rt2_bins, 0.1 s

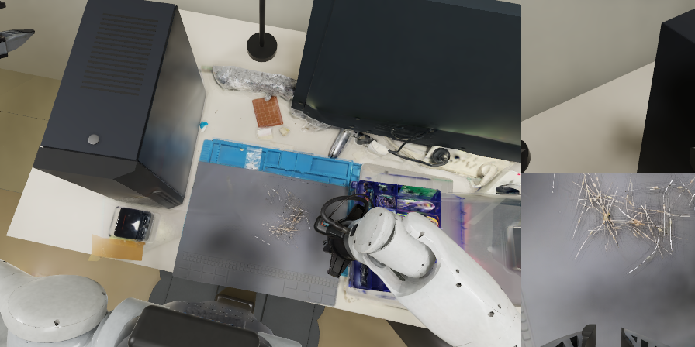R 236 -182 146, 1 22 -97, 98 -18 -3, 12. L 456 498 370, 71 -41 -57, -51 -86 -1, 80. Camera 160 -43 910, 23 6 -97, 24 -97 0

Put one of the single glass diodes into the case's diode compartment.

0 122 145 119 121 131 130 220 128 128 128 128 128 128 0
